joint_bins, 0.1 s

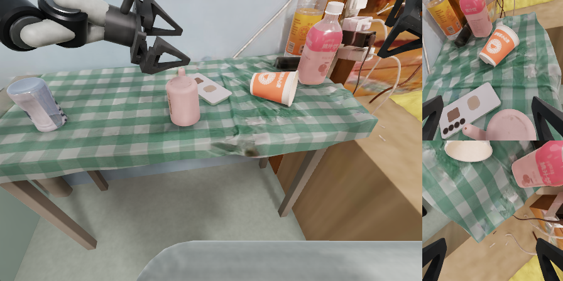R joints -106 75 -77 -107 37 45 -58, 475 -270 200, 40 15 -90, 84 -45 30, 89. L joints -82 77 -75 -107 62 -9 -47, 491 124 178, 32 -86 -40, -94 -22 -27, 88. Torso joints 280. Base. Camera 64 60 345, 69 1 -72, 0 -100 0

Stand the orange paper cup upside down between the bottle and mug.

128 128 128 128 128 128 128 253 131 119 141 131 120 137 125 255 128 128 128 128
